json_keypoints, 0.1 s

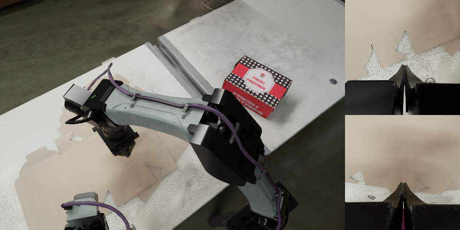R 337 5 72, 7 8 -99, 11 -99 -7, 0. L 216 135 69, 72 -31 -62, -39 -92 1, 0. Camera 99 -1 685, 39 -25 -89, -54 -84 0
{"right": {"points": [328.4, -5.3, 191.7, 335.8, 14.5, 73.2, 338.1, -5.3, 71.7]}, "left": {"points": [130.1, 171.9, 143.6, 212.5, 125.6, 69.0, 220.2, 144.0, 68.8]}}

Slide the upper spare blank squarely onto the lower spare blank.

{"right": {"points": [327.1, -4.8, 175.7, 334.7, 12.1, 56.7, 336.8, -7.8, 55.7]}, "left": {"points": [128.1, 172.9, 132.6, 211.0, 124.2, 60.1, 219.3, 142.4, 60.1]}}
